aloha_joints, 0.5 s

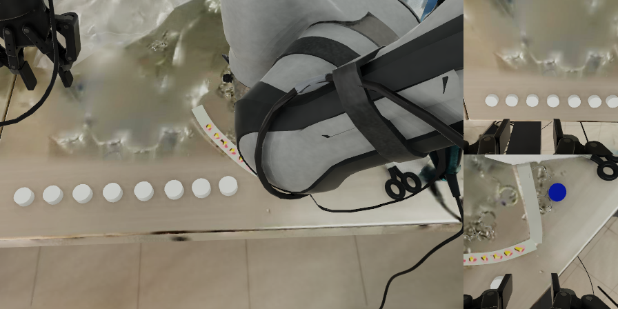R joints 65 3 -12 -141 3 143 103, 282 -8 105, -3 -1 -100, -80 -61 3, 46. L joints 19 -10 -29 -136 -7 112 -4, 392 302 199, -26 1 -96, -3 -100 0, 50. Camera -17 8 700, 47 7 -88, -3 -99 -10
[0.333, -0.177, -0.500, -2.378, -0.126, 1.946, -0.067, 0.56, 1.128, 0.045, -0.207, -2.469, 0.057, 2.495, 1.793, 0.51]

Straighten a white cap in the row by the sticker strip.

[0.333, -0.177, -0.500, -2.378, -0.126, 1.946, -0.067, 0.56, 1.119, -0.019, -0.214, -2.535, 0.015, 2.525, 1.782, 0.51]
